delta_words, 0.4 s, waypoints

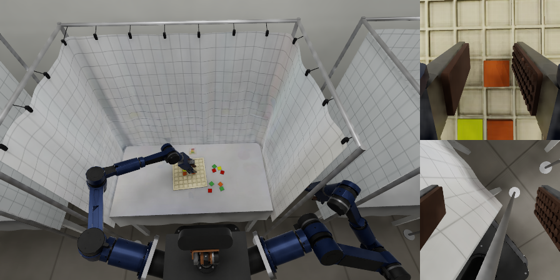R 481 1034 371, -2 96 28, 77 20 -61, 63. L -101 1291 628, 39 92 8, 11 4 -99, 32. Camera 1337, 0 83 55, 100 0 0

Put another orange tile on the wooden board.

R right 0 open 1 L left 5 down 22 near 9 tipnear 3 ccw 1 tipleft 1 open 1
